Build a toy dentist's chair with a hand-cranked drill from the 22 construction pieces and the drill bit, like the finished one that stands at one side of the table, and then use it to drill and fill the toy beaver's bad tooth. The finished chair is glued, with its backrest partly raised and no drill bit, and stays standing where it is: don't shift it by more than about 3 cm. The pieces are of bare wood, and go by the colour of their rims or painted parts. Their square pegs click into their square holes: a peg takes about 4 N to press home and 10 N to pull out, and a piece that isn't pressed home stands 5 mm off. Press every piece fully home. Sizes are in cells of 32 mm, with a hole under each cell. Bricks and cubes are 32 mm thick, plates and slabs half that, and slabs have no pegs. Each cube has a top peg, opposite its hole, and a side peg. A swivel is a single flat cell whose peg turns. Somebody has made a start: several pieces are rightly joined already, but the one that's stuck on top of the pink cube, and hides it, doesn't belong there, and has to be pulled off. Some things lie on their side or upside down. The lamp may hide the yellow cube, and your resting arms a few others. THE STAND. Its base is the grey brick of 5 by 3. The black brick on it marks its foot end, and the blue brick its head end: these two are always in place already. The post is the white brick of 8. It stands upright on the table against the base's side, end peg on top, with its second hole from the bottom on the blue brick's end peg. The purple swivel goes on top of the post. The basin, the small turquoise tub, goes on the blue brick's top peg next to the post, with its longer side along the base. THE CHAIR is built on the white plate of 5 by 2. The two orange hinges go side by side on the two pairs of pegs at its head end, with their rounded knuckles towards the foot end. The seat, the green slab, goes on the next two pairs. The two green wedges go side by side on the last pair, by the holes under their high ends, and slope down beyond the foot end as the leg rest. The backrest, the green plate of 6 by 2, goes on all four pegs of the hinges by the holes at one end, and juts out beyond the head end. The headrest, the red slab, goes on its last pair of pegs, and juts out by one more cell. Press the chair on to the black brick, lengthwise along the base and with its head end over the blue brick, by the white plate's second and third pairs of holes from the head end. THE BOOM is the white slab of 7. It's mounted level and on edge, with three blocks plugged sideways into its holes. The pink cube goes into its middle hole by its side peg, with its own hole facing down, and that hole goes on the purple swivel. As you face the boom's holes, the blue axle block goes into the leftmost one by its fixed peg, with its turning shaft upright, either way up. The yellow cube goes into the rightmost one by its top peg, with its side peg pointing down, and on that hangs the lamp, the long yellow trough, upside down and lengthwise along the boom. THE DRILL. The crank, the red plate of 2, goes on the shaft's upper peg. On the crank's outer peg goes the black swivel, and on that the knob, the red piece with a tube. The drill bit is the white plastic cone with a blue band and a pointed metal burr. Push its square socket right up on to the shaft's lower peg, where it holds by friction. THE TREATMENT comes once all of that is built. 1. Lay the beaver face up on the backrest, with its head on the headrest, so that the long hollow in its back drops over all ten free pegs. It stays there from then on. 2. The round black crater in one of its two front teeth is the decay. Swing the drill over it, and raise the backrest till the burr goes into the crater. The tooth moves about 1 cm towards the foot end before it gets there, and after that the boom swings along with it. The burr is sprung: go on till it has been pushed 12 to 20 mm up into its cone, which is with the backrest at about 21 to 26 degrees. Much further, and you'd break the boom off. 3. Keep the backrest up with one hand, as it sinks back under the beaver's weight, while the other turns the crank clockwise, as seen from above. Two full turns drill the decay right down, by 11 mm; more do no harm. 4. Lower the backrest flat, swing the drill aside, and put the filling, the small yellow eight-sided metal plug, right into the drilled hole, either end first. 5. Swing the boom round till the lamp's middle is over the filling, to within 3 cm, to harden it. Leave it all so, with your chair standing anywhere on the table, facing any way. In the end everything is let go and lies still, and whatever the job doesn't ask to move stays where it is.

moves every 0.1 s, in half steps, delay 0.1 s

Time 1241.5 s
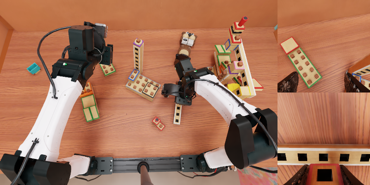C570 R550687310499600501517500599030 L466636349515564575598499481057

R503512493 L416548482499468504500
R503512493 L417548478500468502500
R501510494 L415550474500468502500
R501506496 L420552473500468502500
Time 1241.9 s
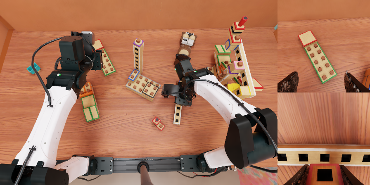C570 R550688310499600500517500599030 L453641346503563578600499496057

R503506496 L419552477500468502500
R503506496 L416554480500466502500
R503506496 L420552483498468502500
R503506496 L420552495497468504500
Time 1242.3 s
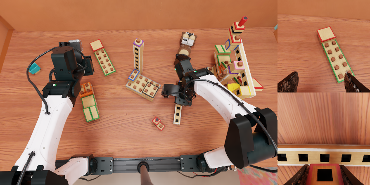C570 R550688310499600500517500599030 L441647343491561579599500512057

R503506496 L417550507499468504500
R501506496 L420552514498470502500
R503506496 L418570515492470500500
R503504496 L417576517492470500500
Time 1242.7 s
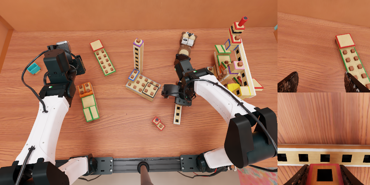C570 R550688310499600499517501599030 L429649345478556580596500526057

L417574517492470500500
L417576511492470500500
L415574508494470501500
L417570507494470501500
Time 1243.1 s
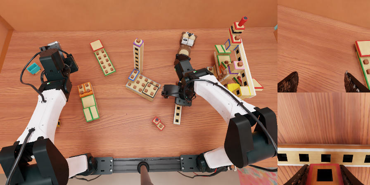C570 R550688309499600499517501599030 L416656349467555577592499540057

L416576501492470499500
L415576498494468499500
L415568498496470499500
L416568494496470501500
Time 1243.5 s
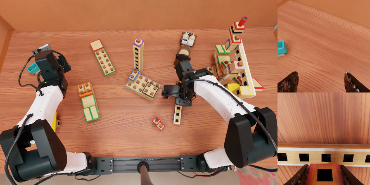C570 R551688309500600499517501599030 L403663350456554572585499552057

L414568490496470501500
L417566488498470502500
L419564485498470500500
L428560484498474500500
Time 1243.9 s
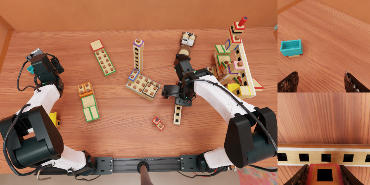C570 R551688309500600499517501599030 L390670349446552566577499563057

L436556484496476499500
L451544489496482499500
L459538490498484502500
L462530495500486502500
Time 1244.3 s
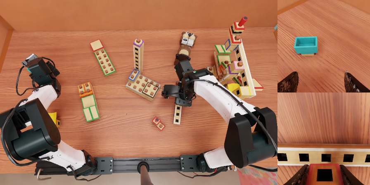C570 R551689309500600499517501599030 L381676347440552561571499570057

L465532493498486502500
L469534492496486499500
L471530494498488500500
L472526497500490502500
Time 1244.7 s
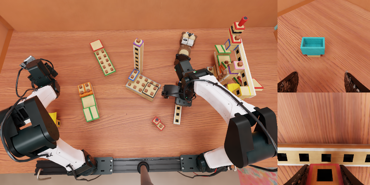C570 R551689309500600499517501599030 L378678346438552559568499574057

L472526497498490502500
L474530495496490499500
L476528496496490499500
L480522498498492500500
